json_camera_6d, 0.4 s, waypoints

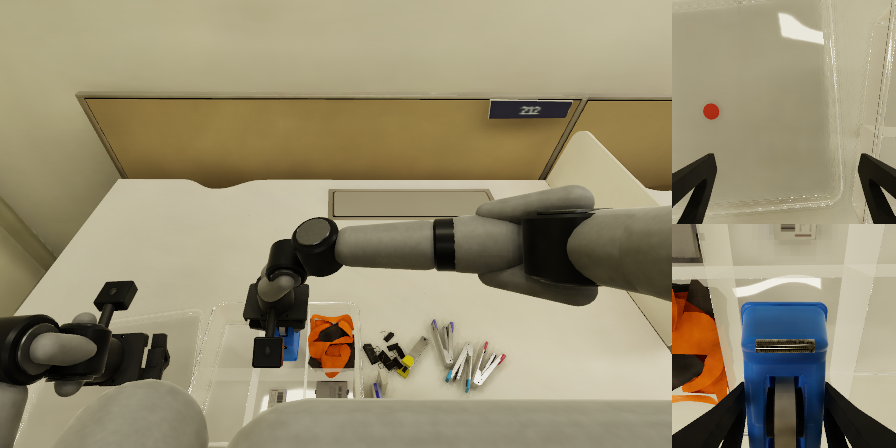R -97 189 610, 1 70 71, -100 -1 2, 46. L -322 223 535, -3 42 91, 100 -4 6, 89. Base. Camera 653, 0 -71 -70
{"right": {"position": [-0.097, 0.189, 0.610], "rotation": [-0.016, 0.710, -0.704, -1.000, -0.008, 0.016], "gripper": 0.046}, "left": {"position": [-0.322, 0.223, 0.535], "rotation": [-0.060, -0.905, 0.422, 0.998, -0.040, 0.056], "gripper": 0.089}, "base": [0.000, 0.000, 0.000]}

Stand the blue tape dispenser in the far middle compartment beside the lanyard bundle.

{"right": {"position": [-0.097, 0.208, 0.631], "rotation": [-0.020, 0.711, -0.703, -1.000, -0.010, 0.017], "gripper": 0.036}, "left": {"position": [-0.322, 0.223, 0.536], "rotation": [-0.059, -0.905, 0.421, 0.998, -0.039, 0.057], "gripper": 0.089}, "base": [0.000, 0.000, 0.000]}
